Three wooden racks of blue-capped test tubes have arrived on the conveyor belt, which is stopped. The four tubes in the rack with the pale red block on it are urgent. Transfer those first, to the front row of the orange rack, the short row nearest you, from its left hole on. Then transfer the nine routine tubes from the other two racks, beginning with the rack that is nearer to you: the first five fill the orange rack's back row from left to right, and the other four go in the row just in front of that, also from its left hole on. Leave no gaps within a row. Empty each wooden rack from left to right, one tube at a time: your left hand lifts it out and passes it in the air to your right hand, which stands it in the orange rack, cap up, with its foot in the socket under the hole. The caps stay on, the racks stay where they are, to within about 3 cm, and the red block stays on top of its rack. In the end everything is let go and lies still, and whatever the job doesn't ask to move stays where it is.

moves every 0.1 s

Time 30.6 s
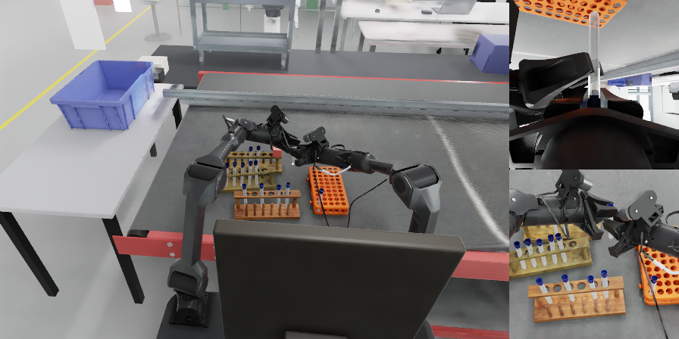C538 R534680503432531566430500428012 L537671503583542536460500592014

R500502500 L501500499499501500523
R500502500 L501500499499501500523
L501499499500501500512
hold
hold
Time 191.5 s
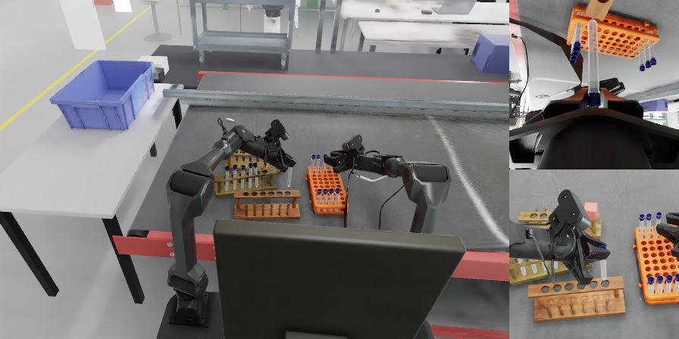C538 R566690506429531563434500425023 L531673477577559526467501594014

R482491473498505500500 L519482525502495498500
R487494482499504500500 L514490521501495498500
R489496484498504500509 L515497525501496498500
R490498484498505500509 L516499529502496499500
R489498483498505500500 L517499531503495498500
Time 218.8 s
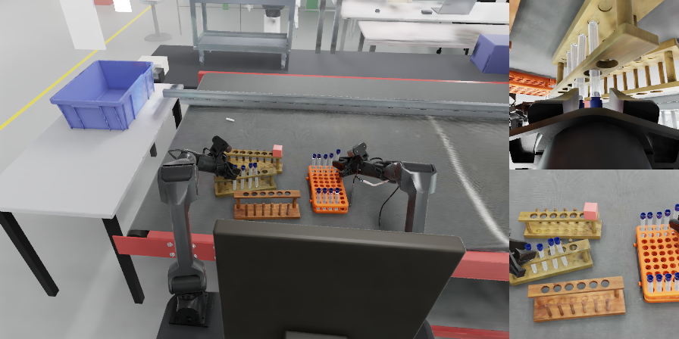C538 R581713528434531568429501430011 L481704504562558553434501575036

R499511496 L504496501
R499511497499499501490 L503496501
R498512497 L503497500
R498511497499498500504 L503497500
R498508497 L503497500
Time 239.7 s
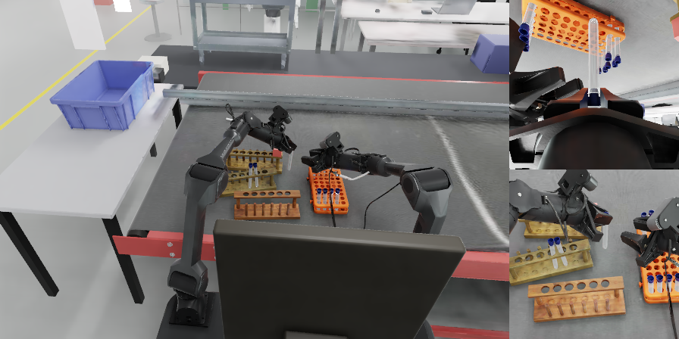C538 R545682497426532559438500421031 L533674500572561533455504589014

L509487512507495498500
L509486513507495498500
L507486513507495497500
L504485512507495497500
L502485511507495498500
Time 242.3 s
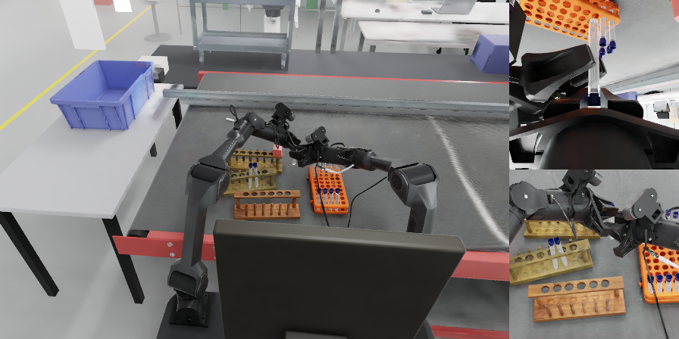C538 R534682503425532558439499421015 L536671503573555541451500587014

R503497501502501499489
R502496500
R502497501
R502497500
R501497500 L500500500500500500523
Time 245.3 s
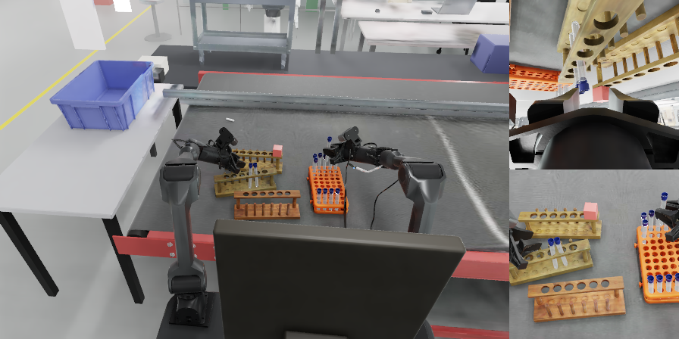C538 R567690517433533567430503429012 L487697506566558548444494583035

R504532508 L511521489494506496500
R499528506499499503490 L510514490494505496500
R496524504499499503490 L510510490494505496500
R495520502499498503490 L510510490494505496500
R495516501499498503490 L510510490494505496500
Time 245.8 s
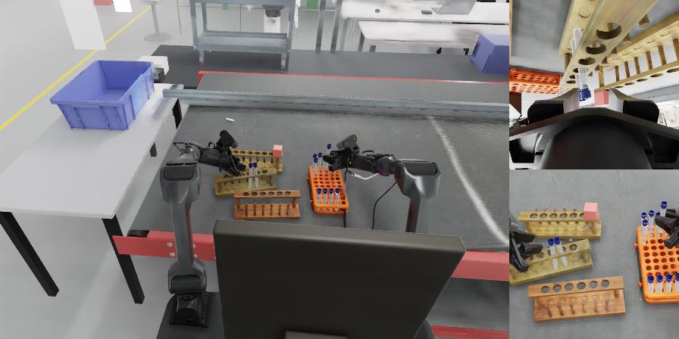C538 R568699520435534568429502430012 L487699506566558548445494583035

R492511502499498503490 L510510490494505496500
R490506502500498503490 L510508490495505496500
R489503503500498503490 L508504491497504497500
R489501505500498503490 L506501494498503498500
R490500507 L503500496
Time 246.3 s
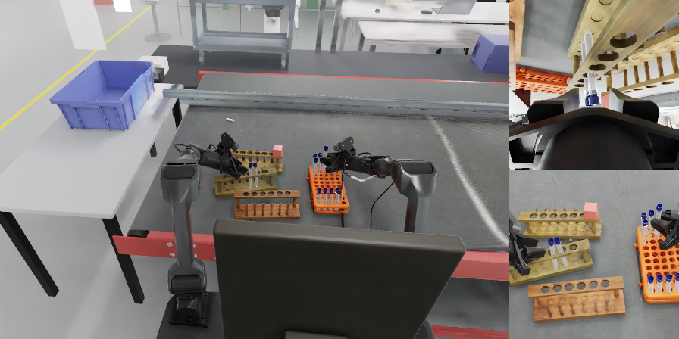C538 R566702521434533567429501429012 L489701503569558543448500585035

R493500506 L502500498
R495500503
R497499501
R497499501
R497499501
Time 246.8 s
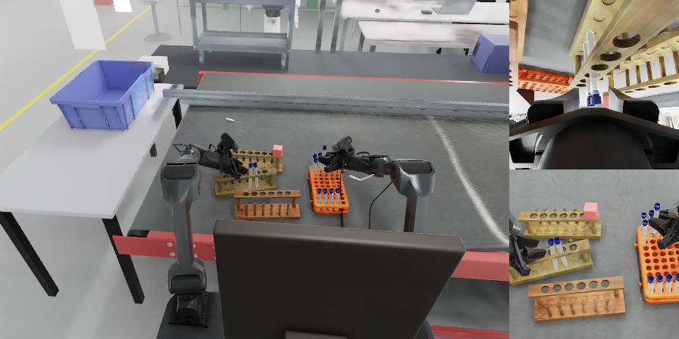C538 R565702522434533567429502429012 L489701503570558542448500585035

R498499501
R498500500
R498500500
R498499499
R498498499
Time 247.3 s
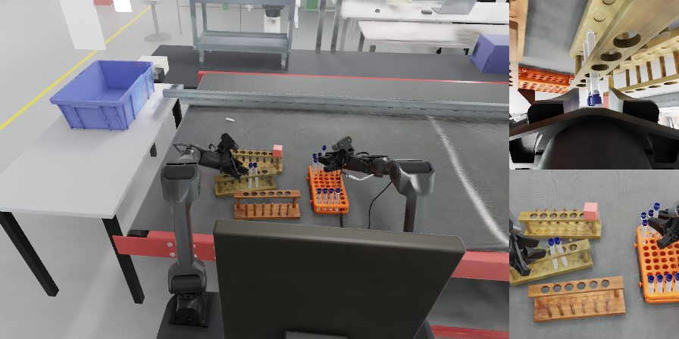C538 R564702522433533567429500429012 L489701503570558542448500585035

R499498499
hold
hold
hold
hold
R500503500 L501501503501499499500
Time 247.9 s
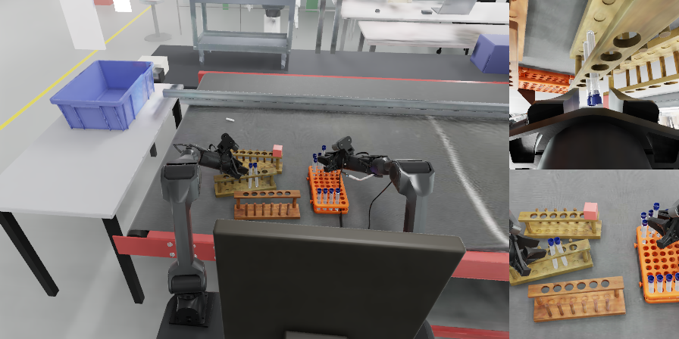C538 R564702522433532566430500429012 L489701503570558542448500586035

R500506500 L502502506503499498500
R500507500 L501502506503498497500
R500509500 L502502506503498497500
R499511499500499498490 L503502506502498497500
R499510499 L503502506502499497500
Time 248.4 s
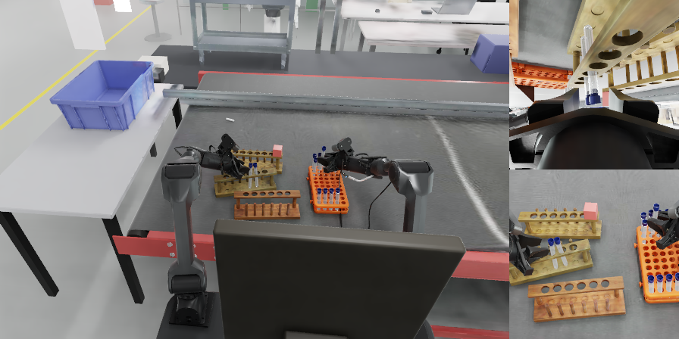C538 R564704523433532567430500429012 L491702505572553544448499586035

R499511499 L504502505
R499511498 L505501505
R499510498 L505500504501499499500
R499510498 L505499505
R499512497 L505498507
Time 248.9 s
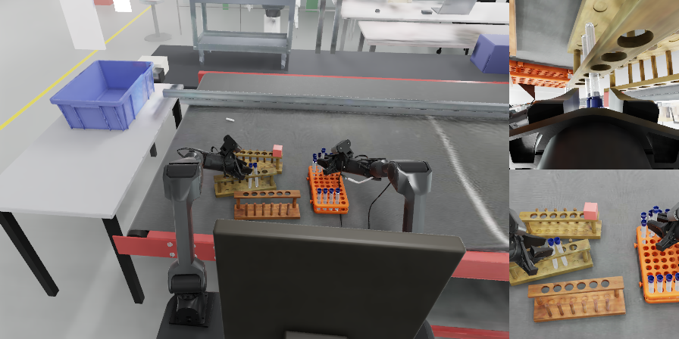C538 R564706523433532567430500429012 L494703506573552544449500586035

R499512497 L504497506
R499513497 L505496507
R500513497 L505496507
R499512496 L504496507
R499512496 L503495504500499499500
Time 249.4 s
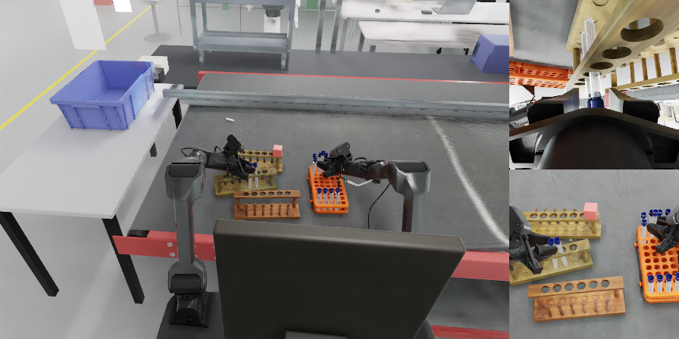C538 R564709523433532567430500429012 L496704507573552544449499586035

R499512496 L502494502
R499511496 L501494501500499498500
R499511496 L501495501
R499512496 L500495501
R499511496 L500496500
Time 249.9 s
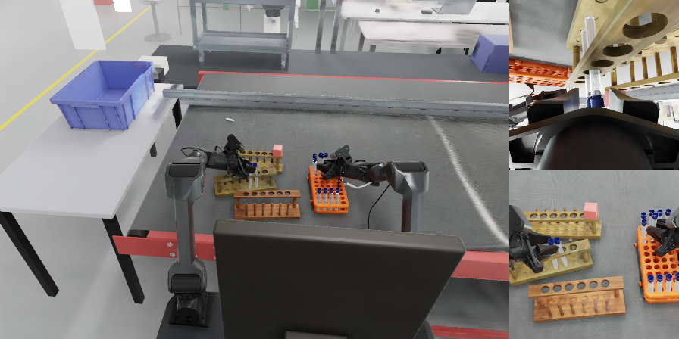C538 R564713523433533567429500429012 L496703507574551544449500586035

R499511497 L500496500
R498511497 L500496500
R498510497 L500496500
R499507497 L500497500
R498504497 L500497500
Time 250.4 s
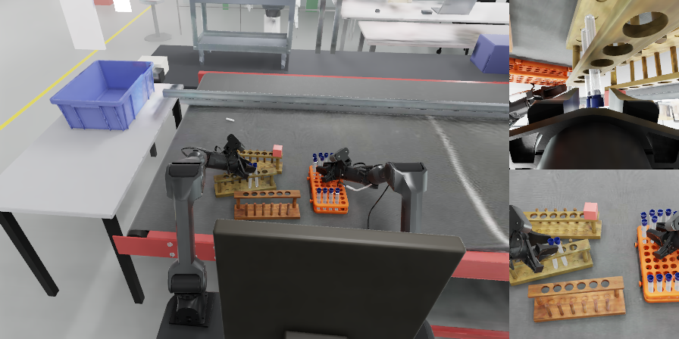C538 R564716524433533567429500429012 L497703507574551544449500586035

R498502496 L500497500
R498502496 L500497500
R498502496 L500498500
R498502497 L500498500
R499501497
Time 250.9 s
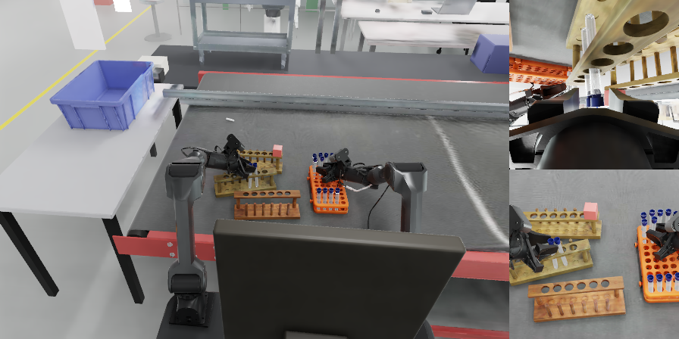C538 R564716523433533567430501429012 L497703507574551544448500586035

R499501498
R499501498
hold
hold
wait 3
R500500500500500500514 L500499500500501500474
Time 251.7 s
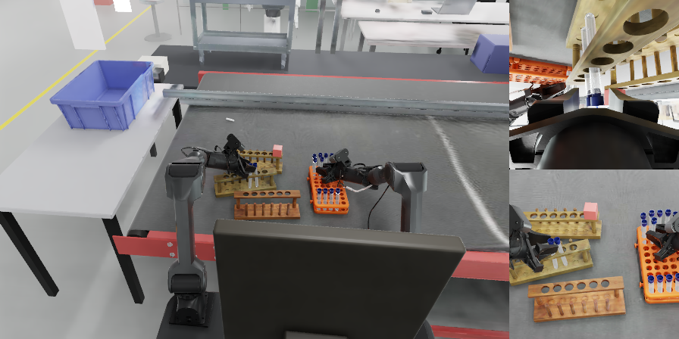C538 R564716523433533566430500429013 L497703507574551545448500586029

R500500500500500500507 L500499500500501500474
L500500500500500500487
hold
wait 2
L499501500500500500505
R508497495 L499491500
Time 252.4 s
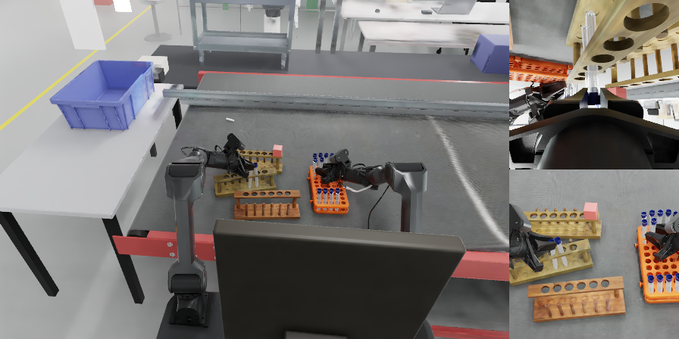C538 R564717522433533566430500429018 L497702507574550544449500586014

R516495489 L499481500
R519478484 L498466499
R522460483 L498455499
R514446480 L498451498
R505441476 L498451499
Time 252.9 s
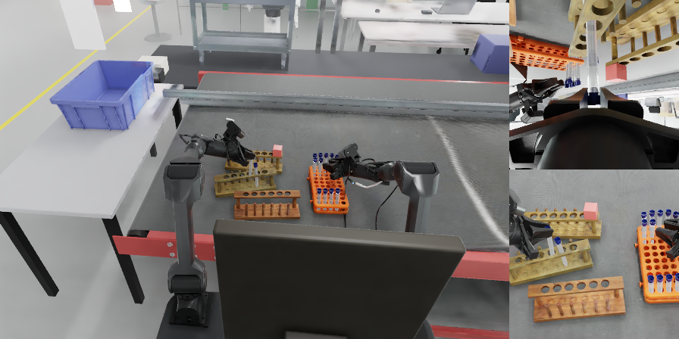C538 R569703516432532566431501428018 L497687507575550543450500587014

R488450468 L498449493
R476461464 L497447487
R472475466497502500500 L511460489
R474483471497503500500 L525475494501500500500
R480488477497504500500 L534488499
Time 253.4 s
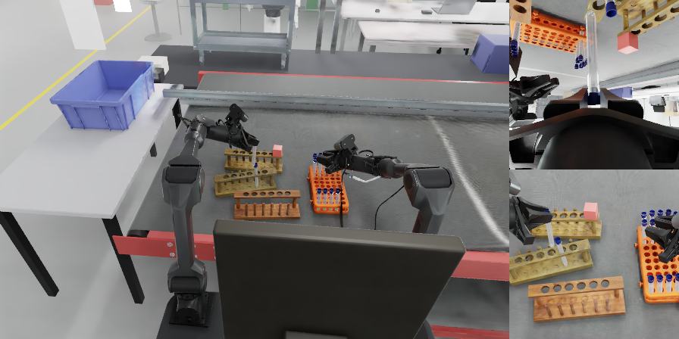C538 R558685500429530564434502425018 L502670501576551540453501588014

R487493485497505500514 L539496503501501500500
R491496491497505501514 L540499508502500500500
R494498494497505501507 L539500512
R499503499496505500500 L540503514502498500500
R503506503496505500500 L540504515502498499500
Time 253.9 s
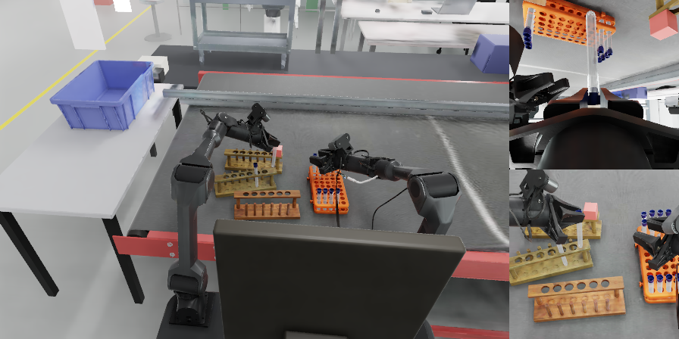C538 R552680494428529564434502425031 L520669499579551534459501591014

R505509506496505499500 L540503515502498499500
R506510506497505499500 L538502515503497499500
R506510507497505499500 L533500514503497499500
R506509507497504499500 L528499514503496499500
R505508506497503499500 L522497515504496499500
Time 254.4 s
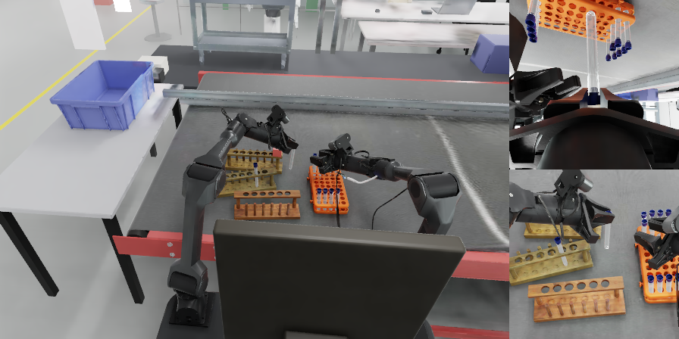C538 R553681495430530565432501427031 L535672499580552529464503593014

R503506504 L518497515504495499500
R502505503 L514496515505495499500
R501504502 L511495515505495499500
R500502502 L510494516505495498500
L509494516505495498500
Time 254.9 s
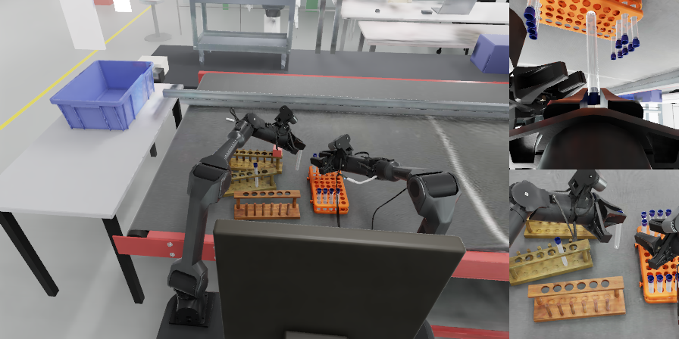C538 R553683495431531566431499428031 L541672499580553528465503594014

L509494515505495498500
L509493514505495498500
L507493514505495498500
L504493514505494498500
L501492514505494498500
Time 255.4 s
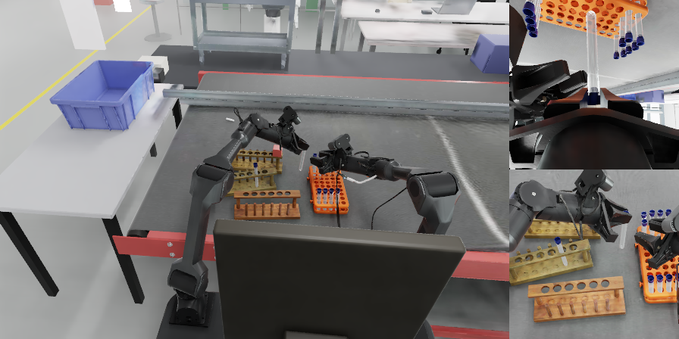C538 R553682495431531566431500428031 L544673499581553527466504594014

L500492514505494498500
L500492514506494498500
L500492514506494499500
L500493512505495499500
L500494509504496499500
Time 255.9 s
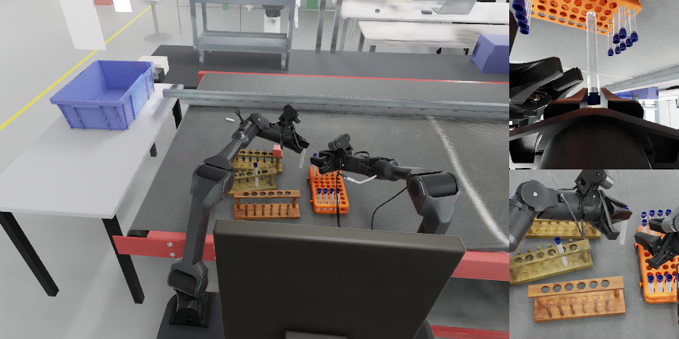C538 R553682495431531566431500428031 L544672501580551532463501593014

L500496506502498499500
L500498504
L499499502
L499500501
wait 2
R492499504 L499500500501500498500
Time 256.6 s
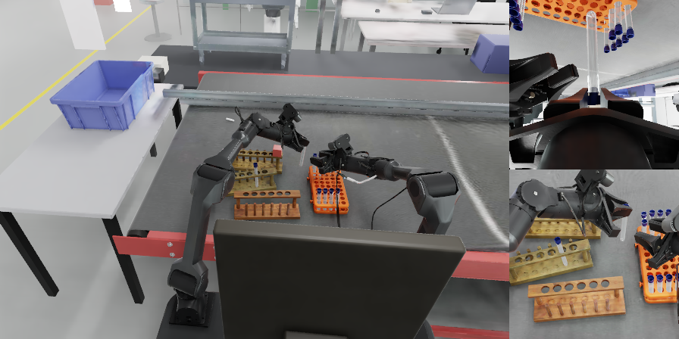C538 R553682496431531566431500428031 L544671503580550533461500592014

R485498508 L499500500502500497500
R478497512 L499500501503500495500
R474497515 L498496500504500494500
R478497516 L497493499503500495500
R482497515 L497492499502500497500
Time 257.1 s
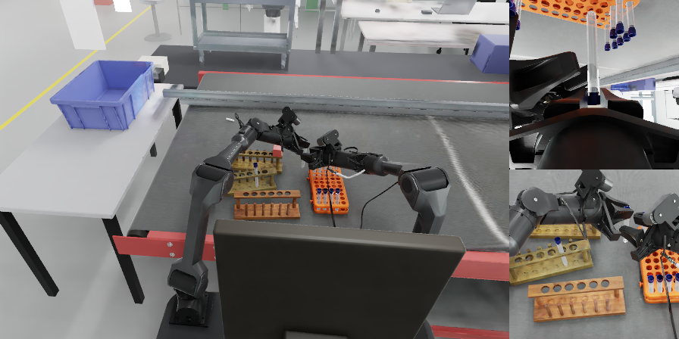C538 R545682501431532565432501427031 L545673503582545534462500592014

R490497509 L498493498
R495497504 L498494498
R498497501 L498494498
R499496500 L498496498
R499496499501501500475 L499498498
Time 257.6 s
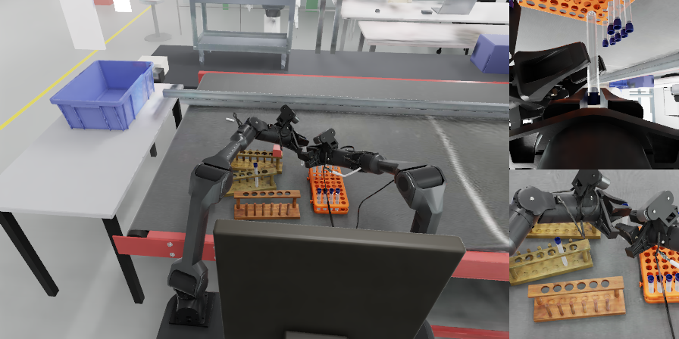C538 R543682503431532565431500428031 L544671503583544535461499592014

R499496499501501500475
R499496499501500500489
R501496500 L501501498
R501496500 L501501498
R501497500 L501501498
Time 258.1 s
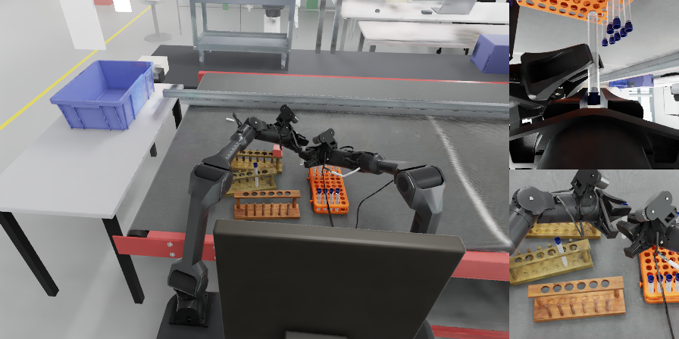C538 R542682503431532565431499428011 L544671503583544536461499592014

R501497500 L501501498500500500522
R501497500 L501501498500500500522
R501497500 L501501499500500500513
R501498499
hold
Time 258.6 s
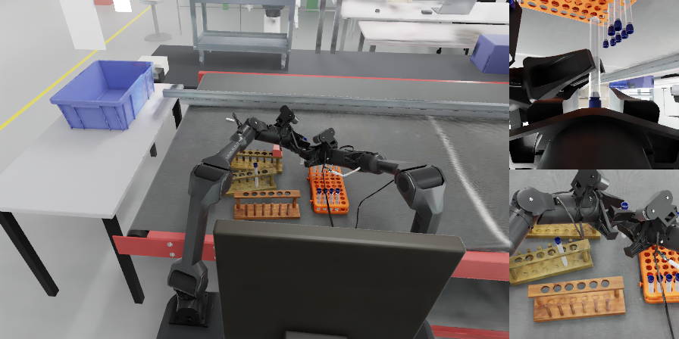C538 R542682503431532566431500428011 L544671503583544535461500592036

hold
hold
L492496497
L483494494
L471501495500499501500
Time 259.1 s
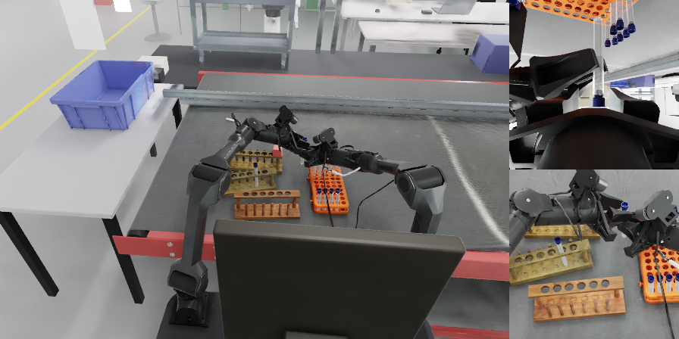C538 R542681503431532566431500428011 L542670501583544535461499592036

L461509498499498503500
L462515500498498503500
R506501502 L463521500497498503500
R512502505500501500490 L464524500497498503500
R515502507 L464526500496498504500
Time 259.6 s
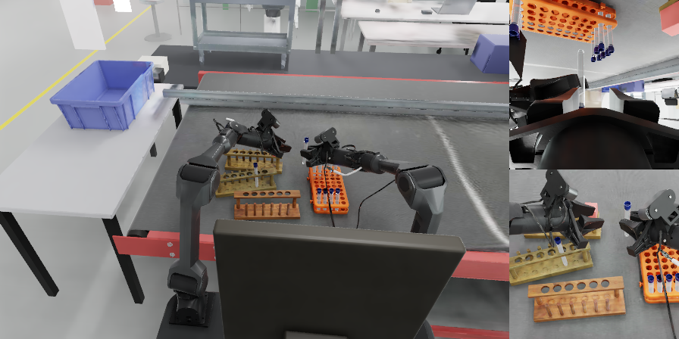C538 R545682504432532566430501428011 L526675501579547539456498590036

R522503510500501500504 L464527500496499504500
R527505512 L463528500496499503500
R531506514499500501490 L463528499496499503500
R532507516 L463529498496499503500
R534508517498500501504 L464529498495499503500
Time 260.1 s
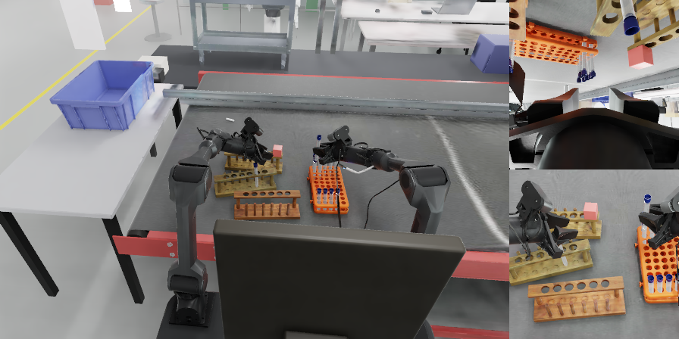C538 R557682509433531567430503429011 L510685503574552543451497587036

R534508517 L465529497495499502500
R534511517498500501490 L466530497495500502500
R534513518 L467531496495500502500
R532513517498501502504 L471530496495500502500
R523524515498501502500 L482532496494501501500
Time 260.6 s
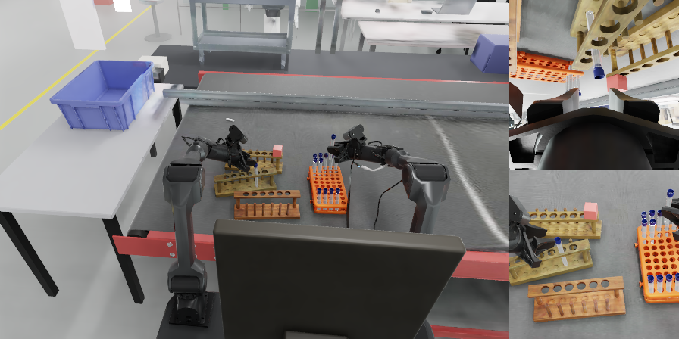C538 R571686515433533567430503428011 L495693504569556546447495585036

R515532513498501503490 L493532497494502499500
R508531510 L500531497494503499500
R502528510499501503504 L501525497495502499500
R498524508499501504500 L500518496495502499500
R495521506499501504490 L501514495495502498500
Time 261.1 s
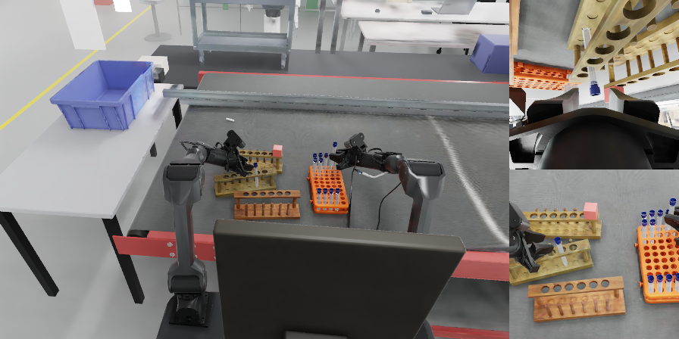C538 R574697519433534567430503428011 L494698504568557546447495584036

R494518505499501504490 L502513495495503498500
R494514503499501504504 L502513495495503498500
R492510503499500503500 L501513495495503498500
R491506504498500503490 L502510494496502498500
R490504505498500503490 L502505495497502499500
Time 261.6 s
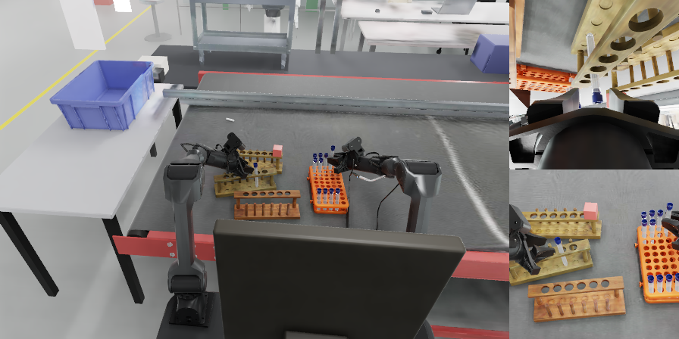C538 R573702520433533566430503428011 L494701503569558544448498585036

R490501508499501503504 L502502497
R491501509499501503500 L501501498
R493501507499501503490
R496500505499502503490
R497499503499502503504
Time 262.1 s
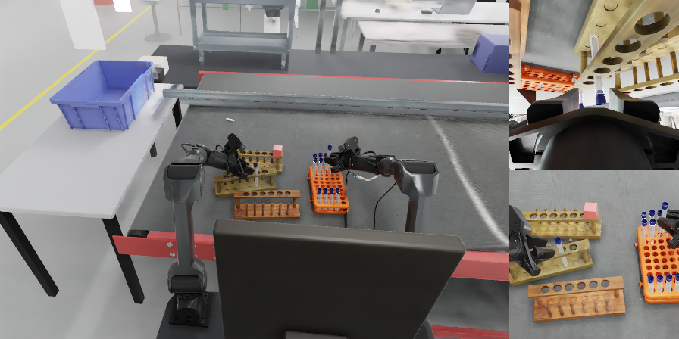C538 R570702522433534566431503428011 L495701503570558542449500586036

R498499503499502504500
R498499502499501503490
R498499502499501503490
R497499502499501503504
R498499501
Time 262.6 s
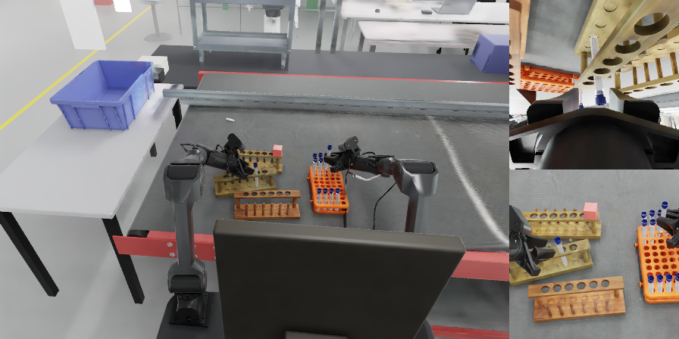C538 R570702522433533567430501429011 L495701503570558542449500586036

R499499501500500501490
hold
R500499500500500500504
hold
R500500499500500500490
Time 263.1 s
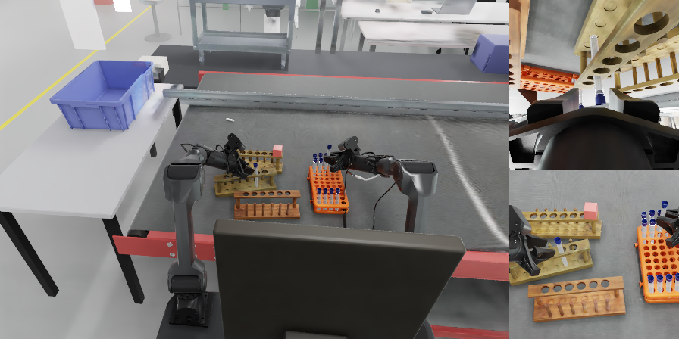C538 R570702523433532567429500429011 L495701503570558542449500586036

R500502499 L501501502
R501505498501500500504 L502502505501499500500
R501507498 L503502507
R501510497500500500490 L504502508
R500512497 L507502508
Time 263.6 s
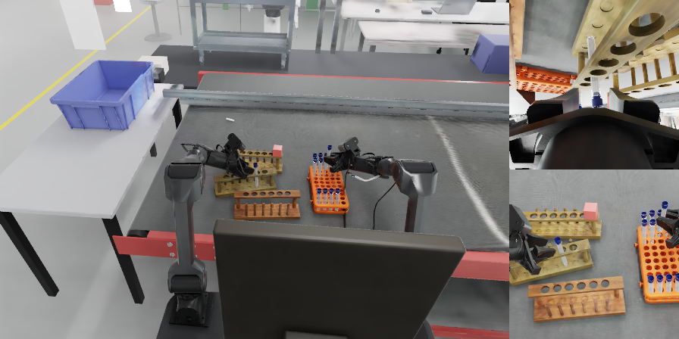C538 R570703523434532568429501430011 L495702504570558542449500586036

R500511497500499500504 L507501506
R500510497 L508500506
R499510496500499501490 L509499507
R499509496 L508499507
R499510496500499501504 L508499506
